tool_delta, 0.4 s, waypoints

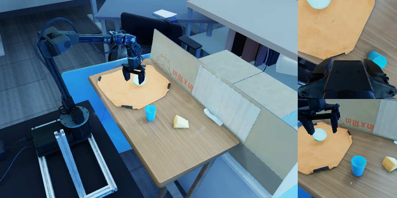R -57 536 747, 6 100 -6, 87 -8 -49, 56. Camera 670, 0 65 76, 100 0 0

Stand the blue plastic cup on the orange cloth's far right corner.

R455588535506503468500
